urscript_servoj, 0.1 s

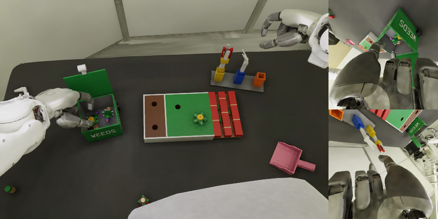R joints 101 -42 -20 60 -59 10 -4, 657 -232 228, 19 46 -87, -94 33 -3, 27, tips -49 -72 197, -46 -106 197, -28 -73 100, -8 -77 94, 10 -85 84. L joints 104 -65 -37 90 -75 0 2, 493 279 115, 2 -34 -94, 100 8 0, 35, tips -51 71 195, -49 114 193, -28 77 99, -7 79 94, 11 86 83. Camera 174 71 766, 45 -2 -89, -4 -100 0
servoj([1.7631, -0.7262, -0.3502, 1.0526, -1.0250, 0.1774, -0.0617]) # right
rq_move(182) # right
set_thumb([-0.049, -0.072, 0.197]) # right
set_index([-0.046, -0.106, 0.197]) # right
set_middle([-0.028, -0.073, 0.100]) # right
set_ring([-0.008, -0.077, 0.094]) # right
set_little([0.010, -0.085, 0.084]) # right
servoj([1.8181, -1.1347, -0.6421, 1.5699, -1.3081, -0.0017, 0.0371]) # left
rq_move(162) # left
set_thumb([-0.051, 0.071, 0.195]) # left
set_index([-0.049, 0.114, 0.193]) # left
set_middle([-0.028, 0.077, 0.099]) # left
set_ring([-0.007, 0.079, 0.094]) # left
set_little([0.011, 0.086, 0.083]) # left

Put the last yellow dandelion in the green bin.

rq_move(174) # right
servoj([1.8403, -1.1481, -0.6391, 1.5855, -1.3084, 0.0220, 0.0322]) # left
rq_move(154) # left
